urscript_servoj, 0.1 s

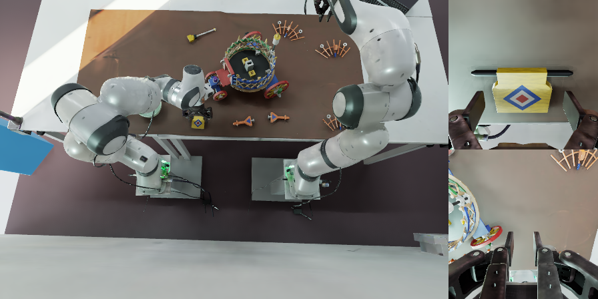R joints 13 -1 -9 -89 -3 87 5, 544 -371 375, -2 -5 -100, 1 -100 5, 26. L joints -31 -12 -16 -157 -17 133 -28, 225 161 10, -26 3 -96, -3 -100 -2, 88. Camera -219 11 1142, 25 1 -97, 3 -100 0
servoj([0.2302, -0.0208, -0.1600, -1.5582, -0.0562, 1.5268, 0.0798]) # right
rq_move(180) # right
servoj([-0.5464, -0.2102, -0.2838, -2.7353, -0.2958, 2.3150, -0.4930]) # left
rq_move(1) # left

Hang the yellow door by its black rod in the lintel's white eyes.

rq_move(181) # right
servoj([-0.5507, -0.2070, -0.2865, -2.7532, -0.3017, 2.3346, -0.4858]) # left
